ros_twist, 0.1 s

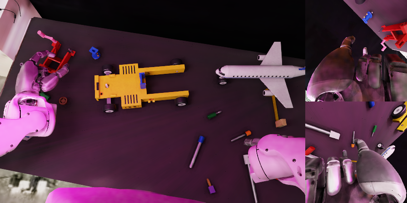R 352 -300 75, 3 31 -95, -3 95 30, 43, tips -51 -71 200, -49 -125 200, -26 -78 97, -6 -81 91, 13 -87 80. L 503 340 152, 72 -38 -57, 44 90 -5, 48, tips -54 70 195, -55 130 196, -28 80 95, -9 83 91, 11 89 80. Camera 220 2 802, 30 5 -95, 16 -99 0

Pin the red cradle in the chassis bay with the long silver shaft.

right_twist: {linear: {x: -0.091, y: -0.011, z: -0.088}, angular: {x: -1.00, y: 0.31, z: 0.22}}
right_gripper: {position: 0.042}
right_thumb: {thumb_x: 0.000, thumb_y: 0.000, thumb_z: 0.000}
right_index: {index_x: 0.000, index_y: 0.000, index_z: 0.000}
right_middle: {middle_x: 0.000, middle_y: 0.000, middle_z: 0.000}
right_ring: {ring_x: 0.000, ring_y: 0.000, ring_z: 0.000}
right_little: {little_x: 0.000, little_y: 0.000, little_z: 0.000}
left_twist: {linear: {x: -0.043, y: 0.291, z: -0.219}, angular: {x: -0.38, y: -0.37, z: 0.84}}
left_gripper: {position: 0.048}
left_thumb: {thumb_x: 0.000, thumb_y: 0.000, thumb_z: 0.000}
left_index: {index_x: 0.000, index_y: 0.000, index_z: 0.000}
left_middle: {middle_x: 0.000, middle_y: 0.000, middle_z: 0.000}
left_ring: {ring_x: 0.000, ring_y: 0.000, ring_z: 0.000}
left_little: {little_x: 0.000, little_y: 0.000, little_z: 0.000}
